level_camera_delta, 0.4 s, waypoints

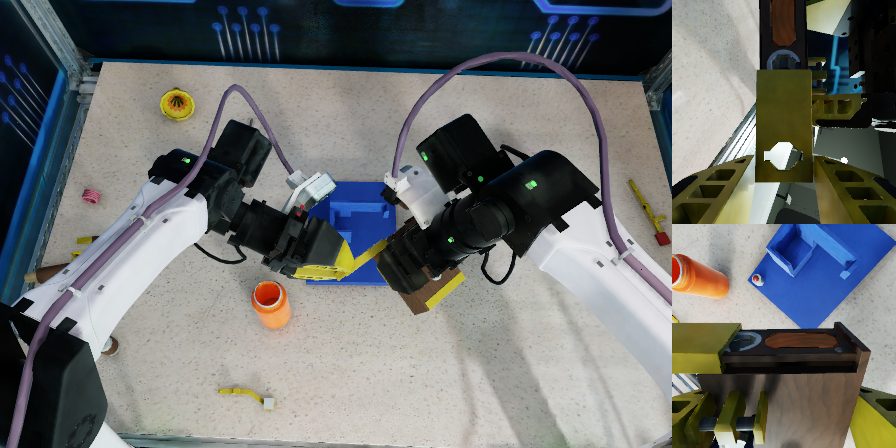R 107 629 253, -32 94 12, 74 17 65, 76. L 7 611 228, 88 34 -33, 32 -94 -12, 36. Camera 826, 1 90 43, 100 -1 0

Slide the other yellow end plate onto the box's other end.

R500500500500500500459 L503501502500500500464
